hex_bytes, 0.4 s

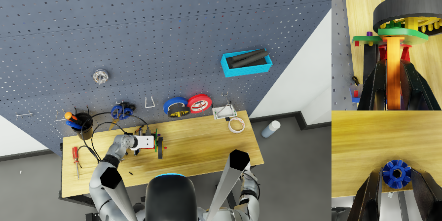R 341 1110 258, -4 76 65, 100 -1 7, 31. L -70 1021 331, 55 80 26, 1 30 -95, 13. Camera 1128, 1 90 43, 100 -1 0

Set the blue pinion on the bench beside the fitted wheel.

84958570F92D7EA697C72800800800800800800FFF
